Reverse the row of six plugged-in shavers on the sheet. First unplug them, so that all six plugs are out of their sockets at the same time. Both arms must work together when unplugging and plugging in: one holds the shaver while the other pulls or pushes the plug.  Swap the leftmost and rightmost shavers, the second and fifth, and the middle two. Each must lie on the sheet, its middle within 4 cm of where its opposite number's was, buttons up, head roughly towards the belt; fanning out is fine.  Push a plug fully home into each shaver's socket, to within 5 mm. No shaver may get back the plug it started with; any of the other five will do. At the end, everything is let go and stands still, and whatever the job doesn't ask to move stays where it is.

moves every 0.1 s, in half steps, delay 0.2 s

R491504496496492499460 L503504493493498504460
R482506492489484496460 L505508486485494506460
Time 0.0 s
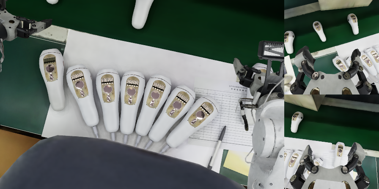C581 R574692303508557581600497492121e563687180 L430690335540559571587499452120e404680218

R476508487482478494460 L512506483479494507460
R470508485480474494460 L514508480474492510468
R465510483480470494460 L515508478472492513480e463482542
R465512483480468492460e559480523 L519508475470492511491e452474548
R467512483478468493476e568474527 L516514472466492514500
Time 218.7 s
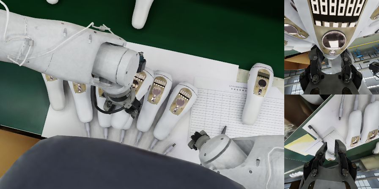C581 R540722249496599514431487571024e599604235 L491721270507595469591481462054e428609288

L578496484497516495490e555526497
L547498491499508496490e529522499
L549496489497508497490
L560496486497512497490
L578496484497516495490
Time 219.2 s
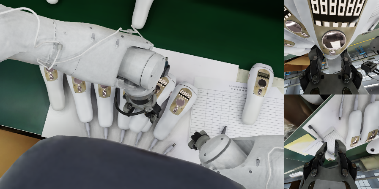C581 R540722249496599514431487571024e599604235 L505720267506594466586477454054e438613288

L547498491497508497490
L547498491497508497490e533520490
L559498488497512497490
L578496482497516495490
L549496491497510497490
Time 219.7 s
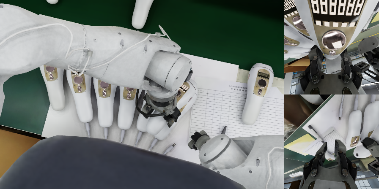C581 R540722249496599514431487571024e599604235 L518720265506593463580474446054e449616285

L547498491497508497490
L561502488497512497490
L568502484497514495490
R476512495499498496500 L553522490497510497490e544550467
R452522489496496493500 L542544494500506498490e538564462
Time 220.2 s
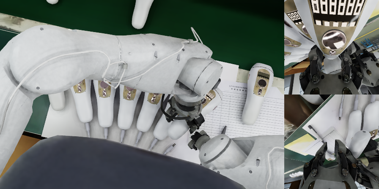C581 R540722249497599514431488571024e596607238 L533721262504592461572470437054e463623278

R433530485496490491500 L529546483
R433530485496490491500 L513542487
R431528487496490493500 L505536495
R451518493499494496500 L506522490
R468520495499496496500 L503516493
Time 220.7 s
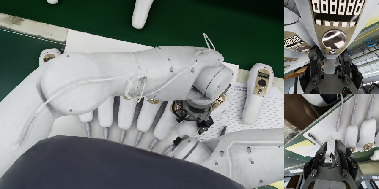C581 R528728245504599510427496568023e585613248 L538731261504592460570469436054e469632273

R476524493497496497500 L500514500e496524493
R474522494499496496500 L500512498e496526493
R480518492 L504508493
R482516494498498499500e483526506 L503506497
R489510496
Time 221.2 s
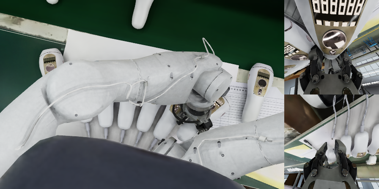C581 R521734244507599510425499566024e576620253 L538735260504591460570469436054e469637270

R494510499
R496512499
R496514499
R498516499
R498514499500498498500 Le494512499
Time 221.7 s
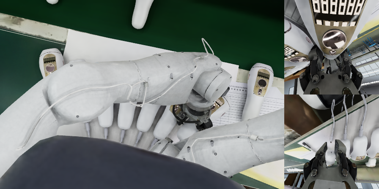C581 R520736244507599509425499566024e575623254 L538735260504591459570468436054e469638270

R498508499 Le494512499
R498504499 L501498496
L499500502
L497502505
hold
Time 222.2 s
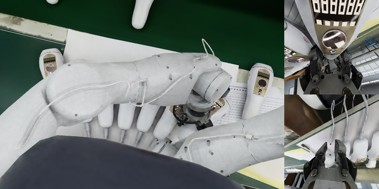C581 R519738244507599509424500565024e573625254 L538735260504591459570468436054e469639270

hold
hold
hold
hold
R498508499500508500500
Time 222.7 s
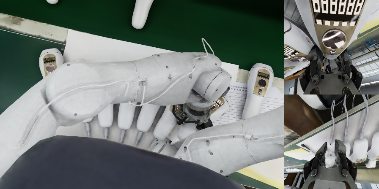C581 R519738244508599509424500565024e573625254 L538735260504591460570468436054e469639270

R493516497499516502500
R491520498499514502500
R494522499500510502500
R496518499
R498516499
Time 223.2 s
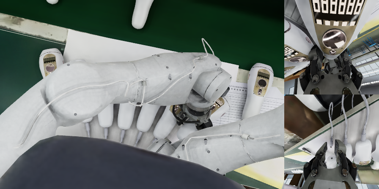C581 R519742244508599508431500572024e573629254 L538735260504591459570468436054e469639270

R498508500500500500477
R498502500500500500477
R498500500500500500487
R498500500498500500493
R498500500500500502493
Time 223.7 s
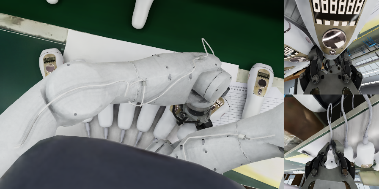C581 R518743243508599508431500572009e572630254 L538735260504591459570468436054e469639270

R498500500500500502493
hold
hold
R502488500
R500478502498500500493
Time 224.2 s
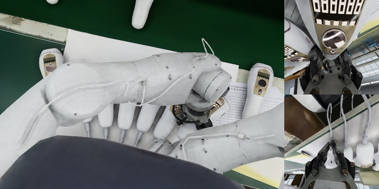C581 R518743243508599508431500572009e573629254 L538735260504591459570468436054e469639270

R499464506495500505493
R496456511492498510493
R499458513493498512493
R499464513492498510493e539474483
R500478508497500505493
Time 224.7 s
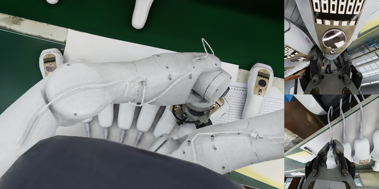C581 R518736244502600501430500571009e577625253 L538735260504591459570468436054e469639270

R498492509
hold
hold
hold
hold
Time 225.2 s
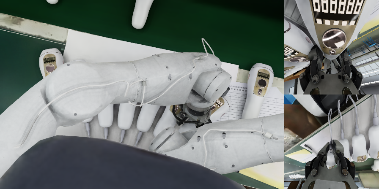C581 R518733244500600499430500571009e581622251 L538735260504591459570468436054e469639270

R503496503
R505492505504500499493
R505494505
R505498505
R505500505
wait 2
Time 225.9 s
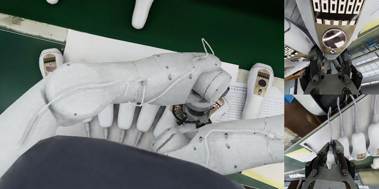C581 R519732246500600501430499571009e582621251 L538735260504591459570468436054e469639270

hold
R502500501498500499493
R505500503
R505500505
R503502503
R503502503
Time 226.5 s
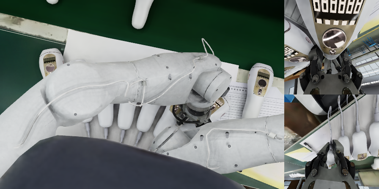C581 R520732246500600500430500571009e582621251 L538735260504591459570468436054e469639270

R502502501
hold
R504502499
R504502501
R504502501
